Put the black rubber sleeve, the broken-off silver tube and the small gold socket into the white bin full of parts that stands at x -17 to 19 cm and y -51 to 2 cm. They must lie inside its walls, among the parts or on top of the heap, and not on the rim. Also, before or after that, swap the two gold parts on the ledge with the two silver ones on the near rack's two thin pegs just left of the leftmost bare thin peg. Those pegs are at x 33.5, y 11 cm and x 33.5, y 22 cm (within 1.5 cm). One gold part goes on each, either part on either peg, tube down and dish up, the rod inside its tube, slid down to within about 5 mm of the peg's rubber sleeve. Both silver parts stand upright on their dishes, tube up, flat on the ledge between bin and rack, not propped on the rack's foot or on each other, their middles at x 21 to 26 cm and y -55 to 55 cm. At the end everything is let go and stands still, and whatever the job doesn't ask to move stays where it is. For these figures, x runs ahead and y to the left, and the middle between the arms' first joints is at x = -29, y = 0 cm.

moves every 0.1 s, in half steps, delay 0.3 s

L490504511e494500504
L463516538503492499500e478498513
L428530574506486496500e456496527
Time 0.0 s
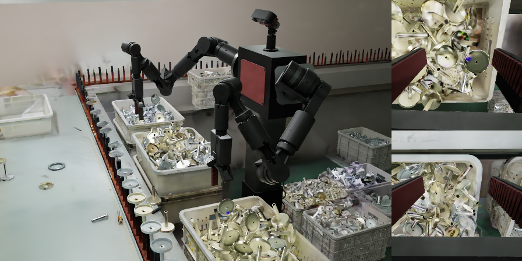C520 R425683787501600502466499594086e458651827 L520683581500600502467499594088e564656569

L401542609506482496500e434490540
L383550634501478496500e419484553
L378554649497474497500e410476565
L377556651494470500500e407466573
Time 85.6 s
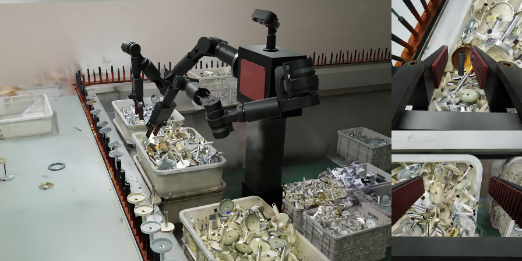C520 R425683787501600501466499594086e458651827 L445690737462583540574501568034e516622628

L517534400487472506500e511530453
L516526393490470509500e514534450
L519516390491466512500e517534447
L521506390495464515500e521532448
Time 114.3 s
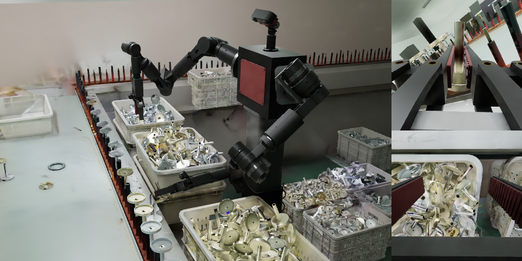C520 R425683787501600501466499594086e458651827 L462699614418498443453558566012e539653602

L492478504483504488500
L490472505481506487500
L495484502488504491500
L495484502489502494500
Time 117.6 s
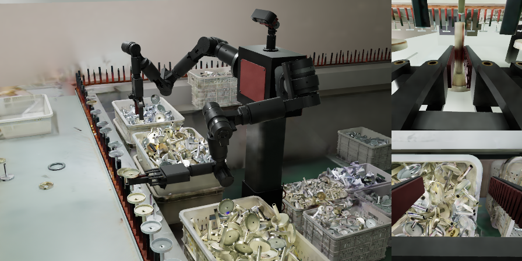C520 R425683787501600501466499594086e458651827 L435687615406500465535501406012e514618607

hold
L498502499
L499504497
L501504498
L500504500
L498506499
L499506497
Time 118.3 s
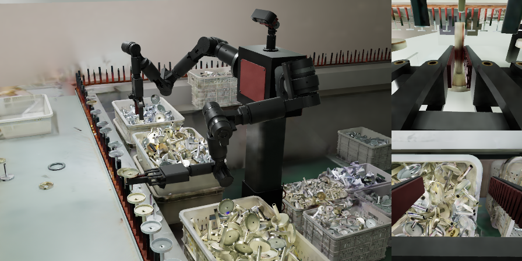C520 R425683787501600501466499594086e458651827 L435687615406500465535501406012e514618607

L499506497
L499506497
L500504500
hold
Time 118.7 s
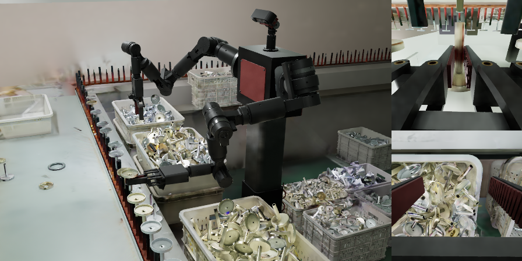C520 R425683787501600501466499594086e458651827 L434687614406500465535500406012e515618606

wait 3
L500502500
L502504501
L503504503
L503504503
L503502503
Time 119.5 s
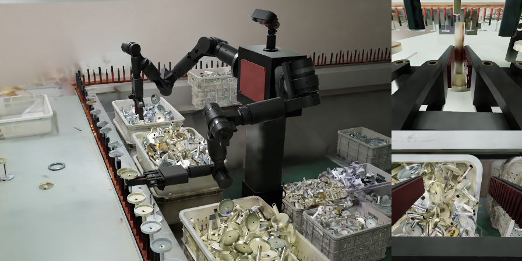C520 R425683787501600501466499594086e458651827 L434688614406500465535500406012e515619606

hold
hold
hold
hold
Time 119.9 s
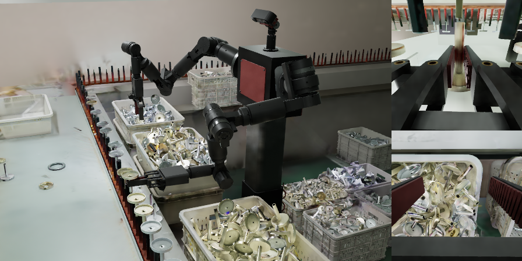C520 R425683787501600501466499594086e458651827 L434689615406500465535500406012e515620607

L500502500
L499504502
L502506501
L500504500
L500504500
L500504500
L500506500
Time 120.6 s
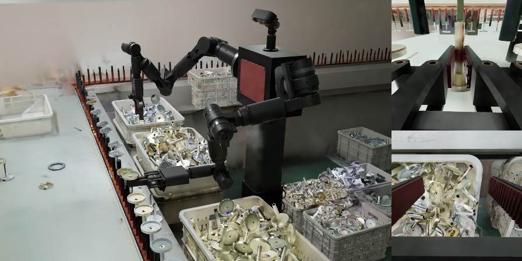C520 R425683787501600501466499594086e458651827 L435689615406499465535500406012e515620607

L500506500
L500506500
L500506500
L500506500
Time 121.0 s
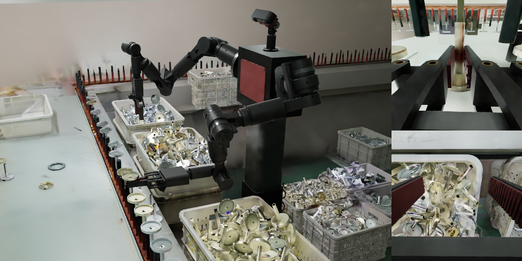C520 R425683787501600501466499594086e458651827 L435690615406499465535500406012e515621607

L500506500
hold
hold
hold
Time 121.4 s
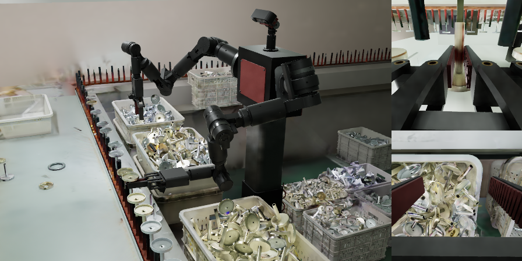C520 R425683787501600501466499594086e458651827 L435691615406499465535500406012e515622608

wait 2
L500508500
L500516500
L500520500
L500520500
L500520500
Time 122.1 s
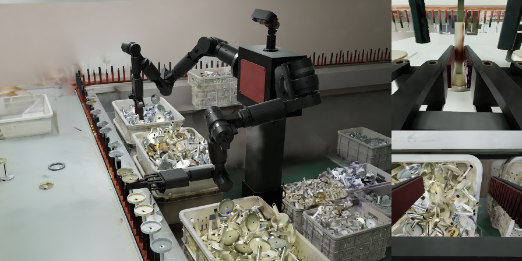C520 R425683787501600501466499594086e458651827 L434692615406499465535500406012e516623608

L500520500
L500512500500500500524
L500504500500500500524
L500500500500500500518
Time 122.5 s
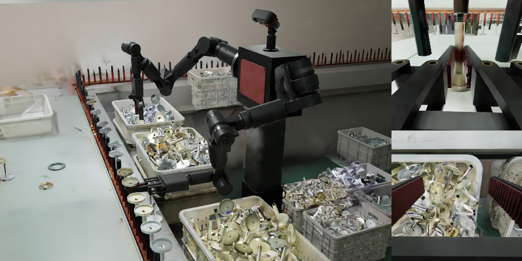C520 R425683787501600501466499594086e458651827 L434696615406499465535500406012e517626610

hold
hold
hold
hold
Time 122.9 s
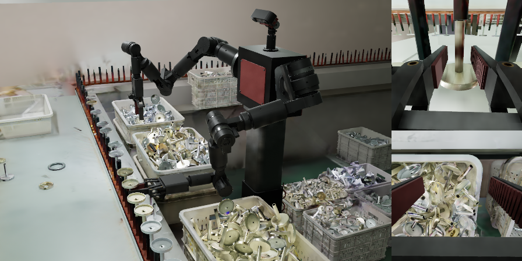C520 R425683787501600501466499594086e458651827 L434697615406499465535500406034e517627610

L511500504
L523500508
L526500510
L524500509
L522500510
L514500507
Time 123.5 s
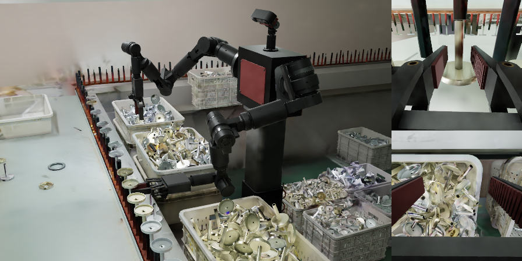C520 R425683787501600501466499594086e458651827 L437697616406499465535500406034e518628610

L515494505
L519486505
L519482507
L519480507
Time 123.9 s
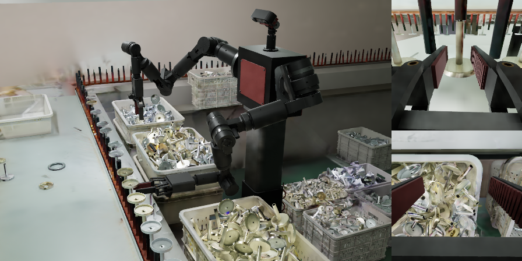C520 R425683787501600501466499594086e458651827 L442697618406499465535500406034e518628611

L519482507
L521482508
L517484506
L508492503
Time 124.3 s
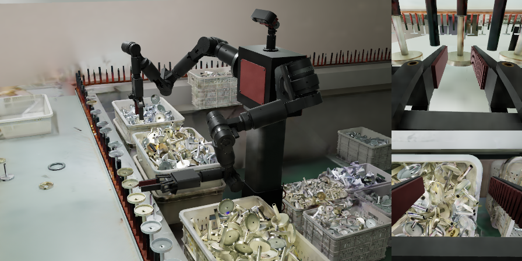C520 R425683787501600501466499594086e458651827 L446695620406500466534500406034e517627611

hold
hold
hold
hold
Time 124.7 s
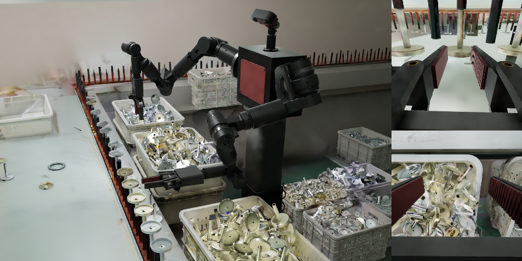C520 R425683787501600501466499594086e458651827 L449692621406500466534500406034e517626610

hold
hold
hold
hold
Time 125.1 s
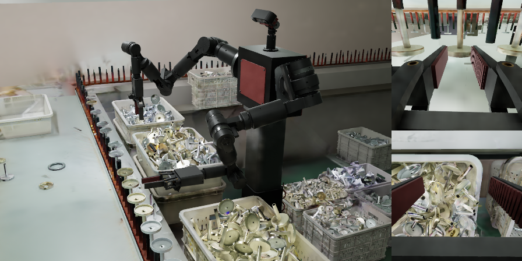C520 R425683787501600501466499594086e458651827 L449692620406500466534500406034e517626610

hold
hold
hold
hold
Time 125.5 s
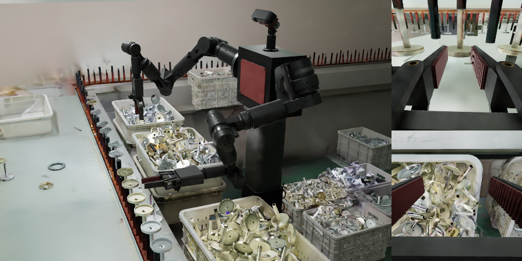C520 R425683787501600501466499594086e458651827 L449692620406500466534500406034e517626610

hold
hold
hold
hold
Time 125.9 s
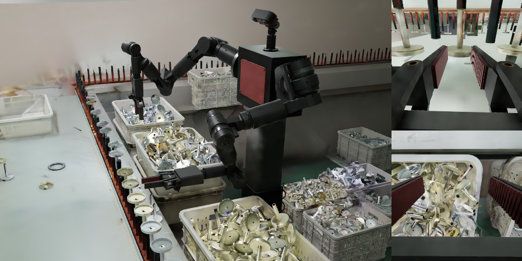C520 R425683787501600501466499594086e458651827 L449692620406500466534500406034e517626610

done
